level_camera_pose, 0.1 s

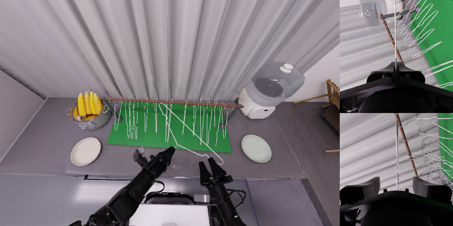R 151 524 83, -31 -5 95, -37 93 -7, 60. L 4 470 121, 59 34 73, -39 92 -11, 2. Camera 865, 0 85 53, 100 0 0
R538631271469495595463593493060 L501618280559534573461592489002

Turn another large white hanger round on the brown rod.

R538632274469495595460591492060 L500617281559533574461591491000
